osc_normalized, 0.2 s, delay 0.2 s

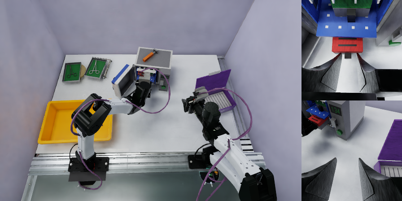R 289 -206 165, 92 34 -18, 35 -94 -1, 44. L 419 15 82, 91 -16 -38, -17 -98 0, 30. Camera -168 7 956, 49 -2 -87, -3 -100 1

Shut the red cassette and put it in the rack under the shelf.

[0.000, 0.000, 0.000, 0.000, 0.000, 0.000, -0.05, 0.114, -0.013, 0.002, 0.011, 0.068, 0.006, 0.25]
